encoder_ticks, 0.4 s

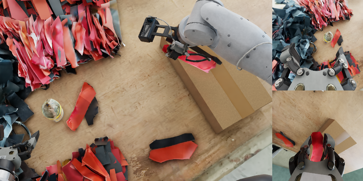R joints -7 -59 13 -65 -17 -16 74, 558 -170 169, 17 20 -97, 76 -65 0, 40. L joints 83 -84 -116 -116 62 -34 -69, 459 345 213, 78 -22 -59, -27 -96 -1, 121. Camera 233 65 1119, 24 -9 -97, -34 -94 0
1963,1374,2194,1311,1859,1869,2890,40,2990,1094,728,726,2749,1664,1262,121

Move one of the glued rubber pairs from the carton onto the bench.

1955,1259,2159,1331,1863,2218,2866,13,2990,1094,728,726,2749,1664,1262,121
